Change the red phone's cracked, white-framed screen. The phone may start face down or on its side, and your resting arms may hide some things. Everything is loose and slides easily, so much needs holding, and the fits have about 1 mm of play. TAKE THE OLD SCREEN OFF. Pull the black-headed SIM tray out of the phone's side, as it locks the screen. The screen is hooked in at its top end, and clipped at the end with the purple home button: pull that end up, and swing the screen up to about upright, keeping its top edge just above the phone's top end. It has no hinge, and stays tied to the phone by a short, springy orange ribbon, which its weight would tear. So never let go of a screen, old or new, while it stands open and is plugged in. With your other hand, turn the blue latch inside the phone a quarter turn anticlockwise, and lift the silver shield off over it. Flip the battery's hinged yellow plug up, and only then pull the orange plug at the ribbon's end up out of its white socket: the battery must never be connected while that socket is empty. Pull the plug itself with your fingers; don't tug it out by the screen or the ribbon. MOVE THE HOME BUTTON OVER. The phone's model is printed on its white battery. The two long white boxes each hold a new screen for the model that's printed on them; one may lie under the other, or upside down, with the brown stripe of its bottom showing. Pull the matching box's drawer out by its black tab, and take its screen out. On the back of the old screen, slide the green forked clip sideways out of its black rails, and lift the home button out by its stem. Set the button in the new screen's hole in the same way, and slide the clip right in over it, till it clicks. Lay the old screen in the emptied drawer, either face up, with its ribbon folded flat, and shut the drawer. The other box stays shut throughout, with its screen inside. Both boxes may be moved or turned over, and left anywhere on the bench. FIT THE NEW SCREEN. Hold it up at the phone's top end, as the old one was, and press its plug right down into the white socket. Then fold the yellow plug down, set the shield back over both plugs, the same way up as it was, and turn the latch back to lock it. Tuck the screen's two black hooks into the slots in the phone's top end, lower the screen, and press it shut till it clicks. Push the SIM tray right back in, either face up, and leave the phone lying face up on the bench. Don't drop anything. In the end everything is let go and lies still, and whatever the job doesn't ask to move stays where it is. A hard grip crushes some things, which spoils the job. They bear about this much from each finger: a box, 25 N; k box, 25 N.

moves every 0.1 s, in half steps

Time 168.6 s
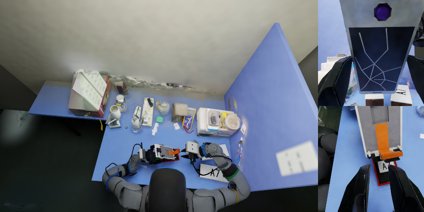C560 R529714299422563504508504600021e586691260 L509709301585448509512501401064e444713273

R444412509504476540500
R444412509502476540500
R444412509502478540500
R456442504499484528500
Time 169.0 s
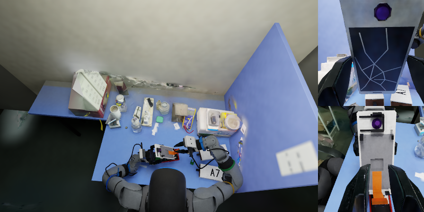C560 R519699301410544495494499600021e582693268 L509709301585448509512501401064e444713273

R470474499497492516500
R480494497496496508500
R482494497496498506500
R482494495498496504500
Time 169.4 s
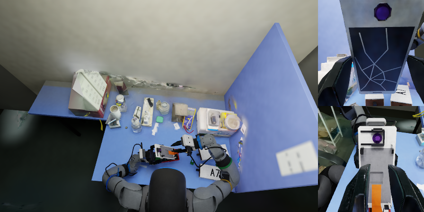C560 R515697301409540492491500600021e580694271 L509709301585448509512501401064e444713273

R482494497
R484496497498496504500
R486496497498498506500
R486496497498498506500
